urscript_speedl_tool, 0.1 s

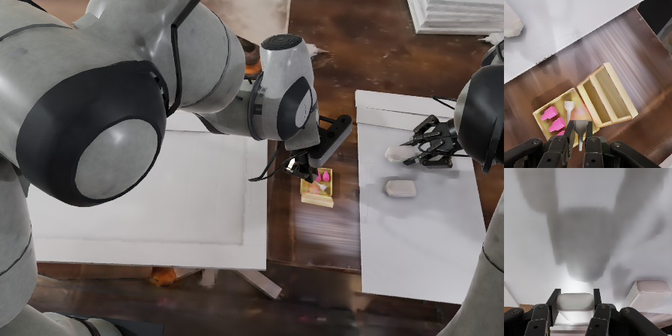R 422 829 488, -67 74 -2, 4 0 -100, 40. L 170 797 408, 28 93 -24, -64 0 -77, 16. Camera 865, 4 88 47, 100 -4 0

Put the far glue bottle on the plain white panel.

speedl(in_tool([0.000, 0.000, 0.000, 0.00, 0.00, 0.00]), a=5) # right
rq_move(254) # right
speedl(in_tool([-0.009, 0.000, 0.026, -0.04, 0.00, 0.09]), a=5) # left
rq_move(254) # left
